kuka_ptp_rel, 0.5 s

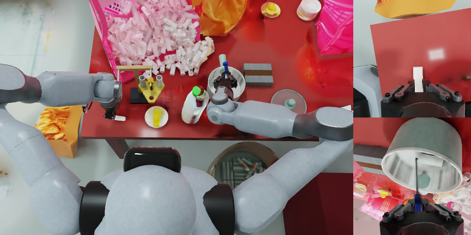R joints 21 38 -84 113 -83 -1 -71, 579 -257 134, 82 -20 -54, 6 96 -26, 14. L joints -47 -53 115 -101 137 -34 -37, 416 229 15, 1 7 -100, 99 -13 0, 16. Camera -39 -33 1208, 36 -1 -93, 0 -100 1

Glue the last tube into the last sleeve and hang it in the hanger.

R: PTP_REL {A1 0.93, A2 -4.87, A3 1.17, A4 1.78, A5 1.24, A6 -1.15, A7 5.19}
R: GRIP(0.0)
L: PTP_REL {A1 -3.12, A2 0.46, A3 0.43, A4 -1.38, A5 -0.65, A6 0.00, A7 -1.76}
L: GRIP(0.0)
